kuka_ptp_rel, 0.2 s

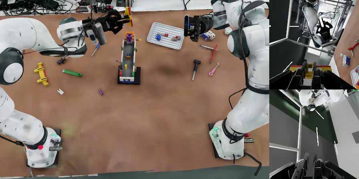R joints 19 31 -20 -107 82 32 -17, 393 -281 444, -65 60 46, -61 -5 -79, 16. L joints -22 10 -9 -122 -123 117 -144, 517 24 418, 19 -98 8, -27 -13 -95, 20. Camera -271 20 1221, 43 -2 -90, -4 -100 0

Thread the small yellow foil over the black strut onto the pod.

R: PTP_REL {A1 -1.80, A2 4.47, A3 0.81, A4 8.12, A5 -6.59, A6 -3.30, A7 -10.28}
R: GRIP(16.7)
L: GRIP(0.2)
